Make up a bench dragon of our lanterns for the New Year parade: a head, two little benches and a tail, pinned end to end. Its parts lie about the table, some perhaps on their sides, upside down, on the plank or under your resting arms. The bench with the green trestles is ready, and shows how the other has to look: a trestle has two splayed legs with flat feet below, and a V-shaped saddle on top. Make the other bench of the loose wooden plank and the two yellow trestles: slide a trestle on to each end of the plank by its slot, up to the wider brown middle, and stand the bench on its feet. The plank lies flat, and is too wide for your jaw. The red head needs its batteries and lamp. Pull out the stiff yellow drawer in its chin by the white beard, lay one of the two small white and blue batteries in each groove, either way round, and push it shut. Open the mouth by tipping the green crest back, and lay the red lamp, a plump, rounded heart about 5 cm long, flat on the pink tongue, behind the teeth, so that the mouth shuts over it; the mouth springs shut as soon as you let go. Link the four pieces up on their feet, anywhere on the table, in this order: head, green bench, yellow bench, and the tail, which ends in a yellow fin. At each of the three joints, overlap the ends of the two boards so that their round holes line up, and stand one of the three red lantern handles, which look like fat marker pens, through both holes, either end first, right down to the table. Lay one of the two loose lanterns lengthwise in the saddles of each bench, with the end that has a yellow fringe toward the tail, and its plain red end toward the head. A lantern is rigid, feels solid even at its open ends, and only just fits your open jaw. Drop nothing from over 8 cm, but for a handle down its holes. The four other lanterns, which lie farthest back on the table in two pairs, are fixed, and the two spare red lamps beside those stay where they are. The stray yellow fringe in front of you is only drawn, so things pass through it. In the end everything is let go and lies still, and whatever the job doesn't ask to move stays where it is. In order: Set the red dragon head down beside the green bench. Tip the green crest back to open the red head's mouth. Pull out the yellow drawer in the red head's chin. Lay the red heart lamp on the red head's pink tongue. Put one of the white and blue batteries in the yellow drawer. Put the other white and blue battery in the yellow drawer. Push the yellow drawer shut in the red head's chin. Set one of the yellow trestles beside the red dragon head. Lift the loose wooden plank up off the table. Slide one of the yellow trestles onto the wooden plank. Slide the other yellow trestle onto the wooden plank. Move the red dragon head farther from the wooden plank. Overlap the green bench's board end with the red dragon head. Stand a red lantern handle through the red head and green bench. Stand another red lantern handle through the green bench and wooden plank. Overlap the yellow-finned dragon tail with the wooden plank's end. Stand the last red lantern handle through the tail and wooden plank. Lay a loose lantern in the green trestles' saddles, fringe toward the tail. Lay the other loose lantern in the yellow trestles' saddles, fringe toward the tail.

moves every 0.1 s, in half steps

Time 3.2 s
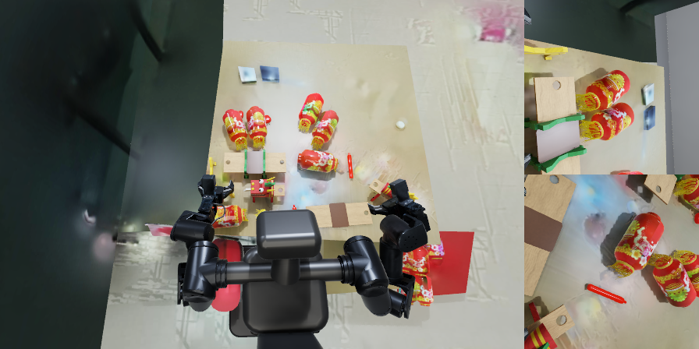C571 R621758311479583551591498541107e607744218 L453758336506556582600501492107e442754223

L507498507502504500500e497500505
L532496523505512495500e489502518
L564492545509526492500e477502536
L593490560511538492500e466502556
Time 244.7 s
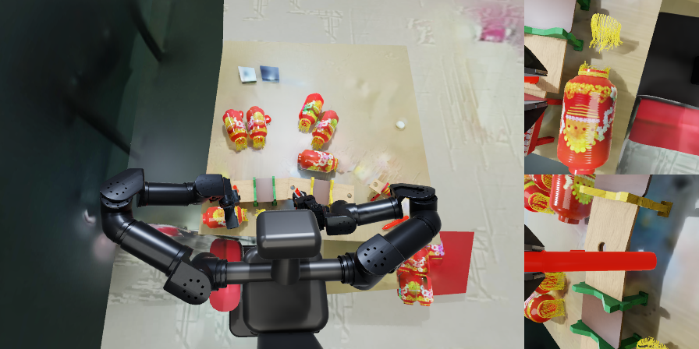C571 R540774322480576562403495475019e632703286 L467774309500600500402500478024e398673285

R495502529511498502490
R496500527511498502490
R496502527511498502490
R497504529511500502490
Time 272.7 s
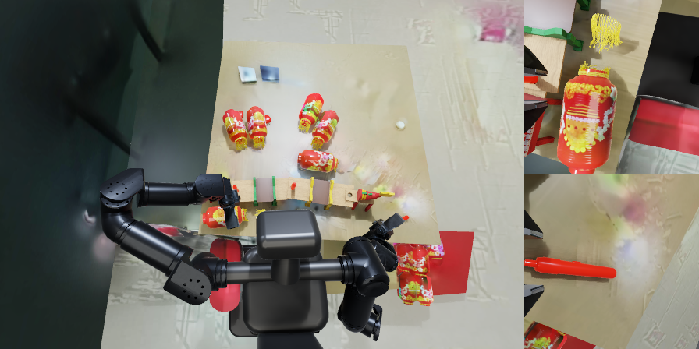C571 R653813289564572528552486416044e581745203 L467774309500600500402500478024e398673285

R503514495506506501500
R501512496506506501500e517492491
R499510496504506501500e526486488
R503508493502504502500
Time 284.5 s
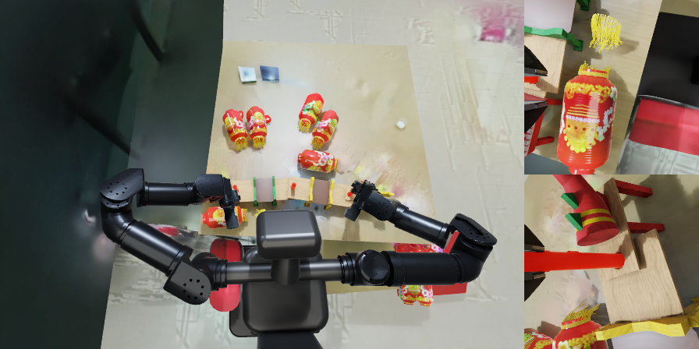C571 R615782334525584548412499547019e647688252 L467774309500600500402500478024e398673285

R498506498504500497490
R499506494506500497490
R500508486504500497490
R502508486504502497490
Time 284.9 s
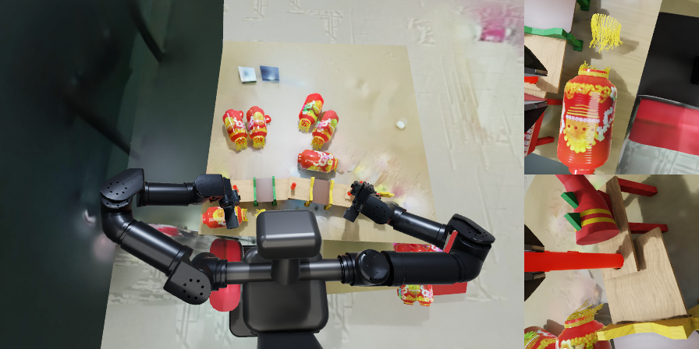C571 R615782333527581552412499547019e647689252 L467774309500600500402500478024e398673285

R500508486504502497490
R498506488
R496506488502500498490
R496506490504500497490
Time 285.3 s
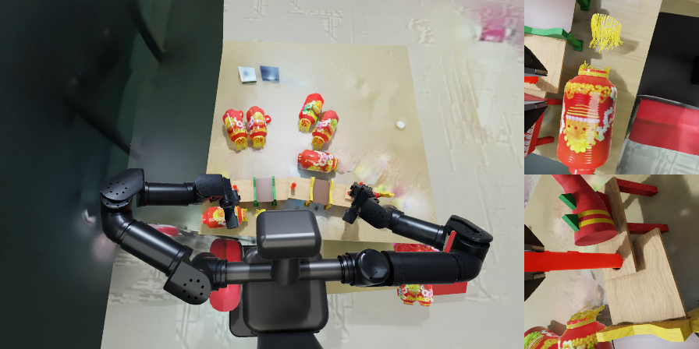C571 R614782332529579554412499547019e647689252 L467774309500600500402500478024e398673285

R496508488502500498490
R496506488502500498490
R496506490502500498490
R496506490
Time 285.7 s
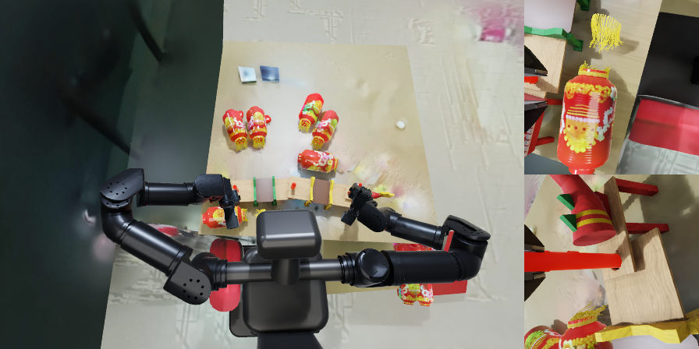C571 R614782331530577556412500547019e647690253 L467774309500600500402500478024e398673285

R496506490502500500490
R496506490
R496508490502500498490
R498506490504500497490
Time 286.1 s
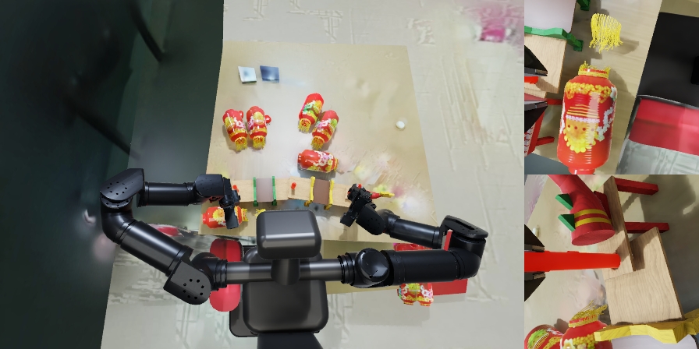C571 R613783331531575559412499547019e647690253 L467774309500600500402500478025e398673285

R498508490
R498508490502500498490
R498506490
R499506492
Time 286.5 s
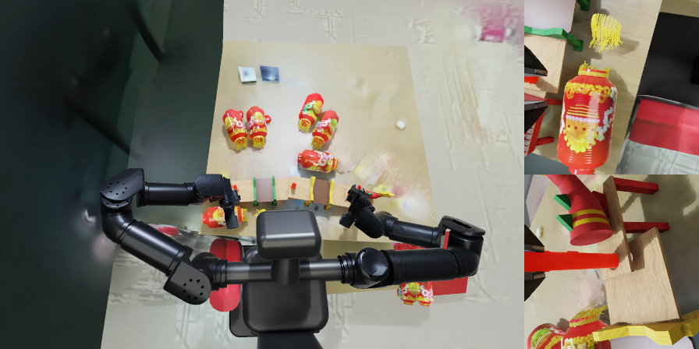C571 R613783330532573560412499547019e647691254 L467774309500600500402500478025e398673285

R501504494
R501504494
R501504496
R499504496
R501504496
R501504496
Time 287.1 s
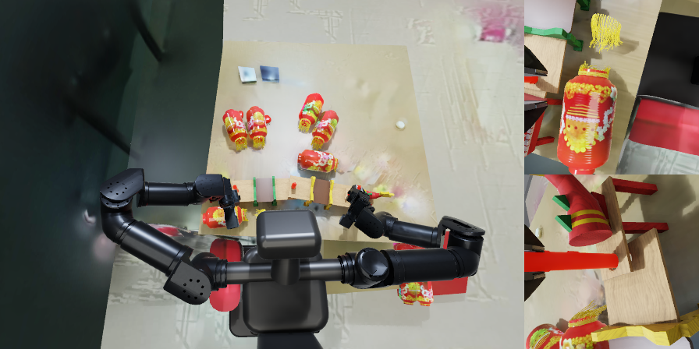C571 R613783329532574560412500547019e647691254 L467774309500600500402500478025e398673285

hold
hold
hold
hold
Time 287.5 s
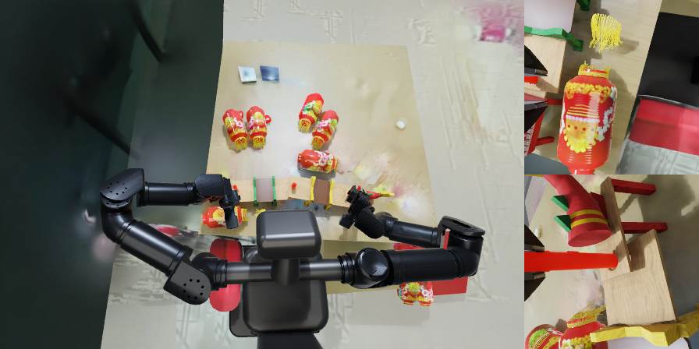C571 R613784329532574560412500547019e647691254 L467774309500600500402500478025e398673285

R500488500
R500476502
R501464508
R502462512
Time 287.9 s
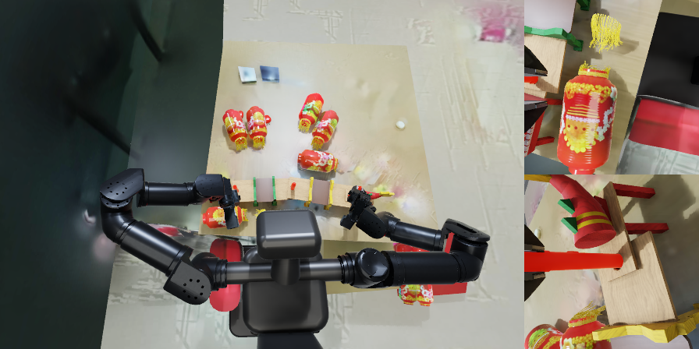C571 R613781328532575558412500547019e647690251 L467774309500600500402500478025e398673285

R504472515500500502490
R505482517497500505490
R505484519497500505490
R507484519496500503490
